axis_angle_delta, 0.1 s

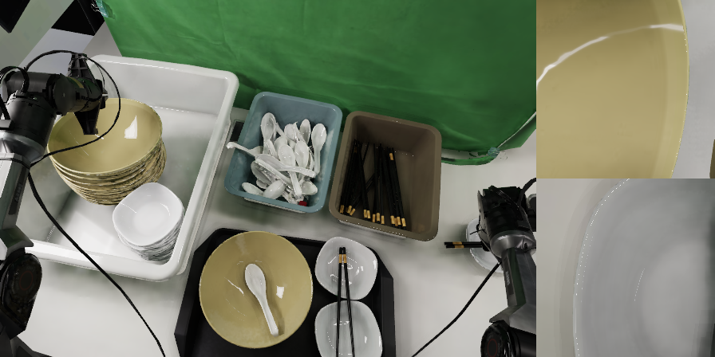R 492 -417 45, 10 -42 -90, -96 -26 2, 11. L 523 453 245, 62 27 -74, 72 20 67, 3. Camera 143 -7 774, 46 13 -88, 25 -97 -1

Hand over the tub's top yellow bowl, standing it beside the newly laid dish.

right position: 0.0 0.0 0.0; gripper: 0.6
left position: -6.7 -2.2 2.7; rotation: -0.08 0.70 -0.71 5.8; gripper: 1.3
